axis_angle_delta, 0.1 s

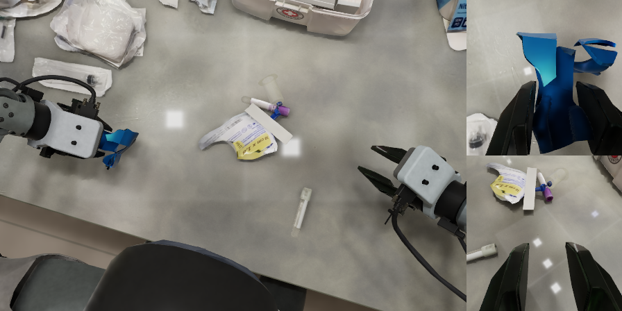R 249 -155 111, 24 77 -59, 95 -30 0, 28. L 157 230 64, 3 -52 -86, -100 -1 -3, 33. Camera 155 4 714, 7 5 -100, 31 -95 -2

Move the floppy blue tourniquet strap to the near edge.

right position: 0.0 0.0 0.0; rotation: 0.49 -0.59 -0.65 0.1; gripper: 2.8
left position: -0.6 0.1 -1.5; rotation: 0.23 0.92 0.31 1.5; gripper: 0.0
